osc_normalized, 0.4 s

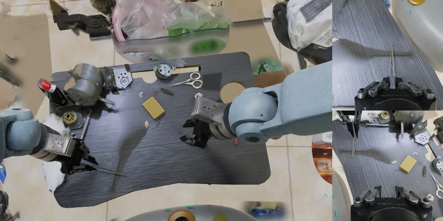R 348 -36 122, 16 39 -91, 93 -37 0, 30. L 309 205 13, -16 -40 -91, -93 37 0, 12. Camera 117 35 1126, 28 -3 -96, -12 -99 0

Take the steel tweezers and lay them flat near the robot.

[0.000, 0.000, 0.000, 0.000, 0.000, 0.000, 0.42, 0.003, 0.002, -0.006, -0.004, 0.002, 0.000, 0.49]
